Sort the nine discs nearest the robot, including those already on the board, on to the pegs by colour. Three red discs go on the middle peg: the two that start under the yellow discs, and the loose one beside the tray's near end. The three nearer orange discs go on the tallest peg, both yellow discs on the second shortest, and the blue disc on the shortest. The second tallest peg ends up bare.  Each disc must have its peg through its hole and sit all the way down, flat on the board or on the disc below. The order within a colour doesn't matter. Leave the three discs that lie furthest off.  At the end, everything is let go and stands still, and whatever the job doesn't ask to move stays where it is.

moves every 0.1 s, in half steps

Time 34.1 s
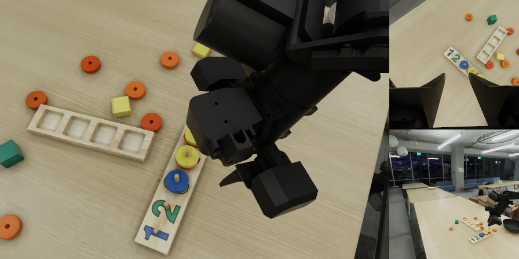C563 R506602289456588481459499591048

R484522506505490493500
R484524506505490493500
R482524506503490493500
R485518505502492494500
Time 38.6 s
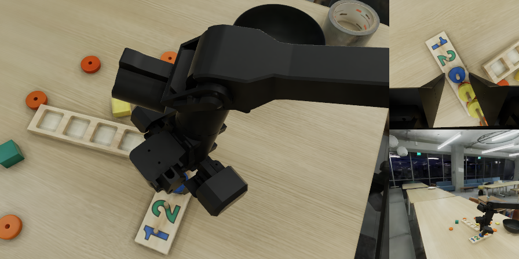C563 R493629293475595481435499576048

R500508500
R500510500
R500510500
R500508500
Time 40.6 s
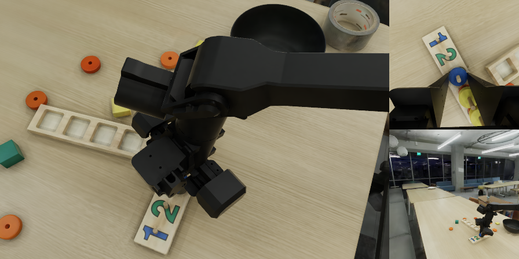C563 R493633293476595480434499575032

R500500500500500500505
hold
hold
R500484500
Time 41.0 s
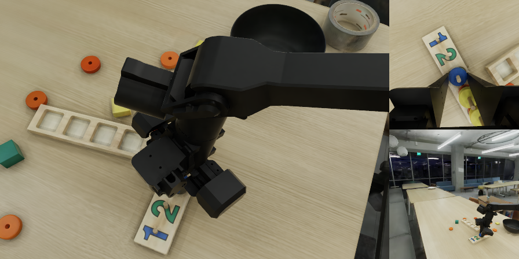C563 R493633293476595480434499575033

R502466501
R502456501
R501454498
R497466492
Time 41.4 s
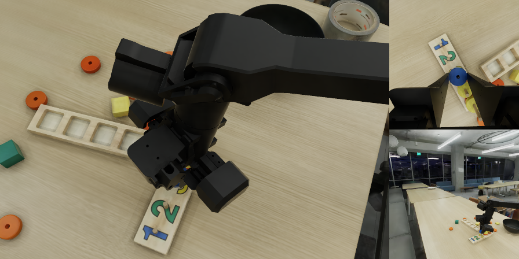C563 R493625293476595480434499575033

R495478485
R492494477
R491498475500504500500
R490504472
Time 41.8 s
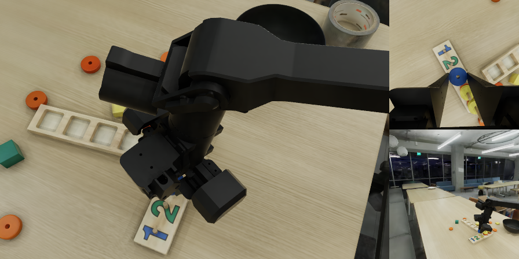C563 R491624289476595480435499576033

R489506474
R490504472500502500500
R489504474
R490504476499504502500
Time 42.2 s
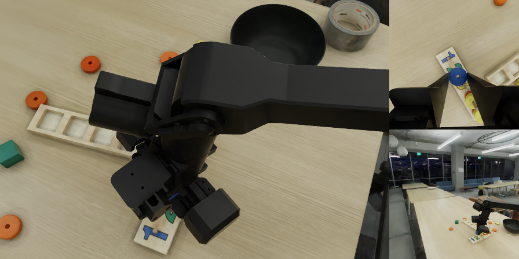C563 R489625284476595481436499577033

R492506477
R491504479
R493502482500502500500
R494502484
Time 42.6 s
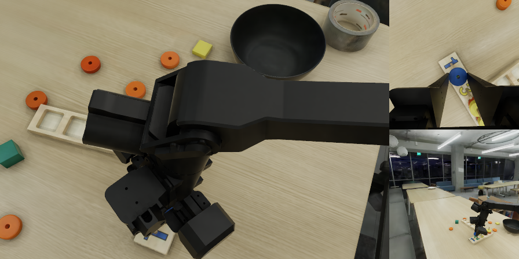C563 R488626280475595481437499578033

R495502485
R495502487
R494500489500502500500
R496500490
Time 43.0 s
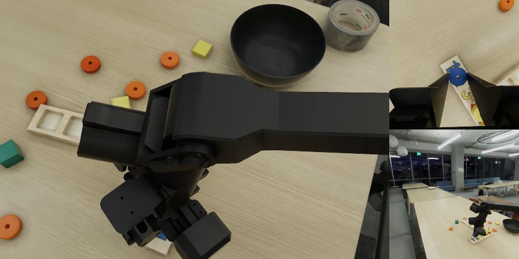C563 R487627278475595481438499578033

R498502490
R498502490
R497502492500502500500
R495502491
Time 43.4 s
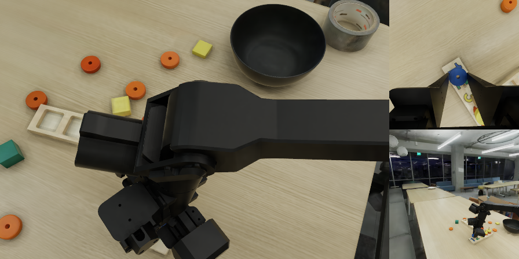C563 R486627276475595481438499579033

R497502492
R498504495
R498504495
R498506495
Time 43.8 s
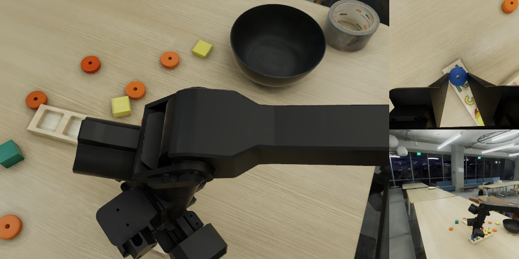C563 R486628275475595482438499579033

R498508495
R498508495
R498506495
R499504497
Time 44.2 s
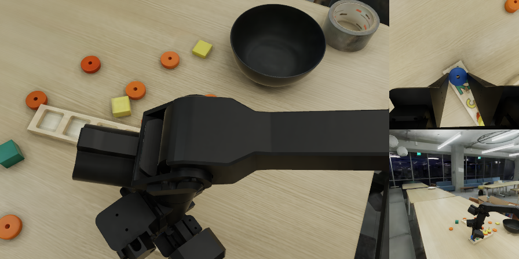C563 R485630274475595482438499579033

hold
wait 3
R499502502
R499506502
R500504500
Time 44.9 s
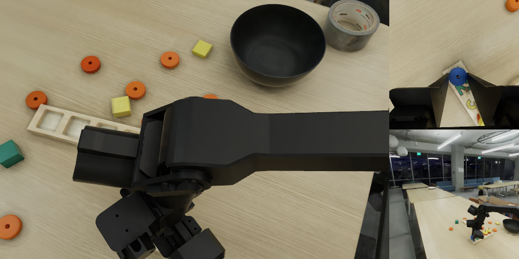C563 R485630274475595482438499579033

R500506500
R500506500
R500508500
R499508502
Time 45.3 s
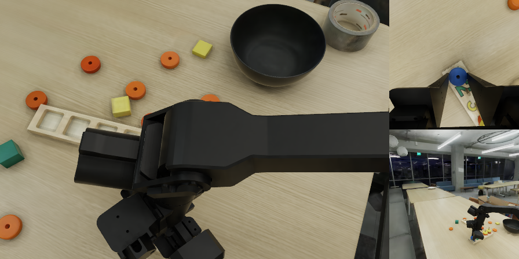C563 R485632274475595482438499579033

R502510501
R500510500
R500504500
R500502500500500500515
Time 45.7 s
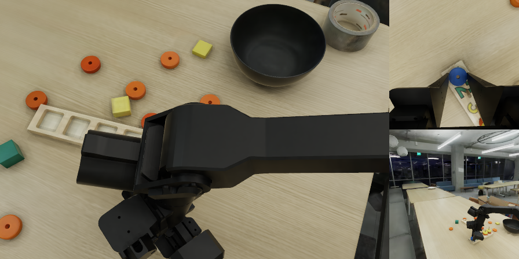C563 R485633274475595482439499579035

R500502500500502500515
R500500500500500500510
hold
hold
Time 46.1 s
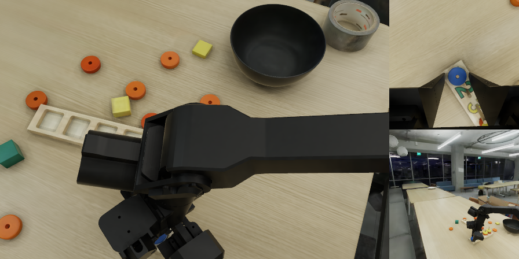C563 R485633274475595482439499579048

hold
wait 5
R500488500
R500476500
R503472503
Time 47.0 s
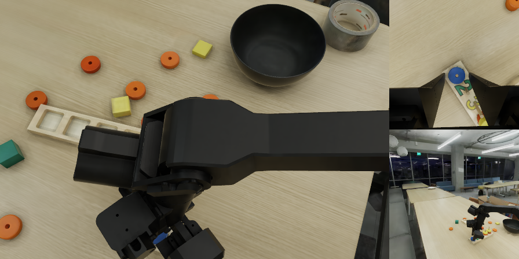C563 R485630274474595482439499579048

R506476507
R507484514
R507488520
R509496525
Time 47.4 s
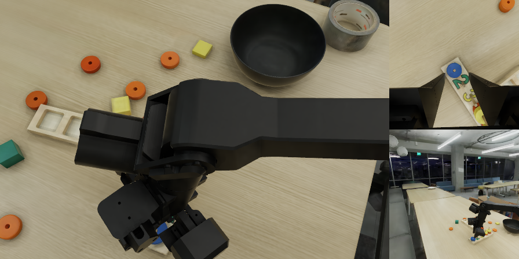C563 R486627276475595482439499579048

R513500527
R512502529
R507502518
R508502516
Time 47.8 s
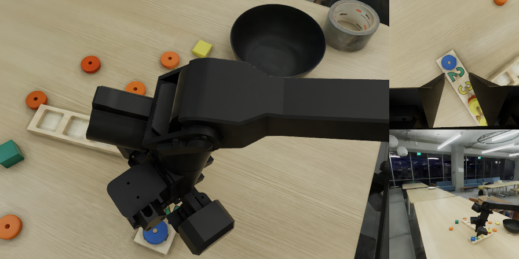C563 R488627282474595482439499579048

R510502522500500500500
R512502529
R512502529503502499500
R511504526
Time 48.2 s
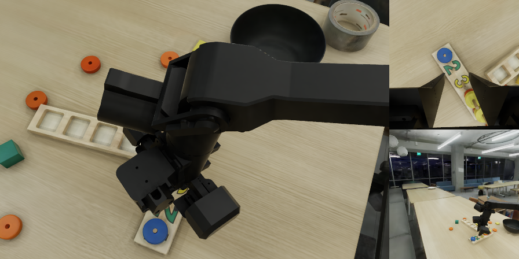C563 R490627287474595482440498580048

R513504527
R512502529
R511500526
R508500523
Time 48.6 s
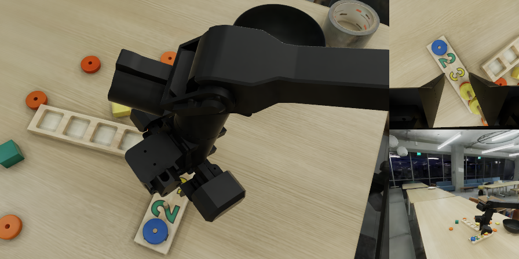C563 R492627292474595483440498580048

R509504519
R509504519
R508502516
R506500516
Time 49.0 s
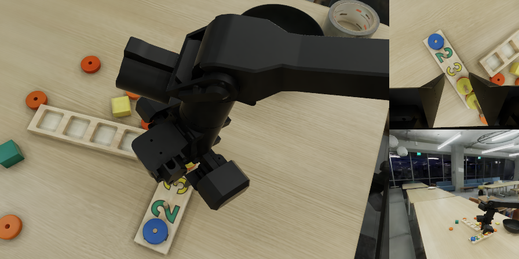C563 R494627296474595483440498580048

R505502513
R505502513
R506502511
R505502509
